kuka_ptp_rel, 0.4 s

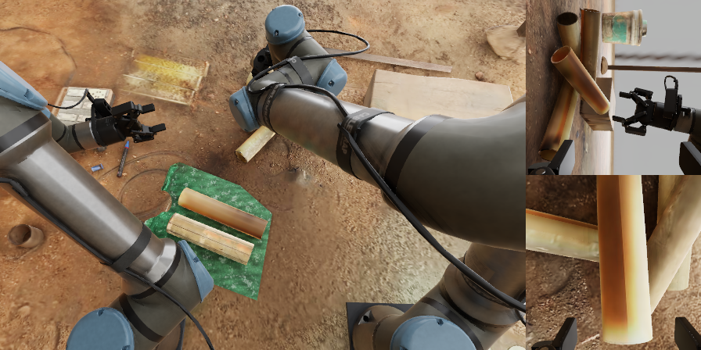R joints -54 -113 -100 -53 76 -30, 614 -73 163, 21 -14 -97, 88 -40 25, 82. L joints -44 -129 -100 -129 27 88, 549 311 172, 34 -94 0, 0 0 100, 87. Camera 72 -4 825, 42 2 -91, 2 -100 -2

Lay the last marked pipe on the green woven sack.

R: PTP_REL {A1 -0.65, A2 -4.29, A3 -3.52, A4 10.47, A5 -1.74, A6 -3.43}
R: GRIP(82.7)
